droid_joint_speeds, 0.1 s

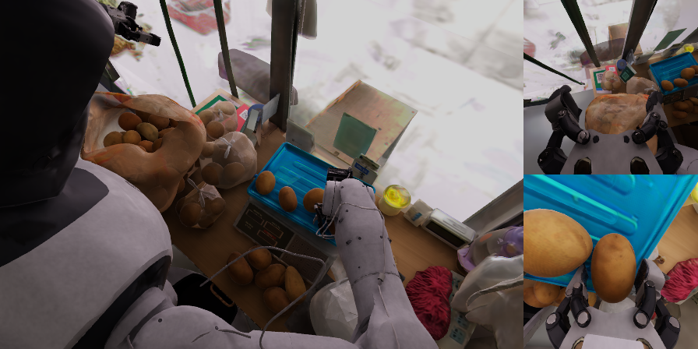R joints -4 -35 -7 -93 -12 16 59, 489 -276 130, 31 4 -95, 44 -89 10, 86. L joints 65 -22 -106 -121 11 12 -74, 460 350 489, 79 -21 -57, -26 -97 1, 120. Camera 60 -326 958, 42 33 -85, 61 -79 0

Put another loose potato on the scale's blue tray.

[0.03, 0.02, 0.01, -0.03, 0.01, 0.01, 0.02, 0.28, 0.00, 0.00, 0.00, 0.00, 0.00, 0.00, 0.00, 0.00]
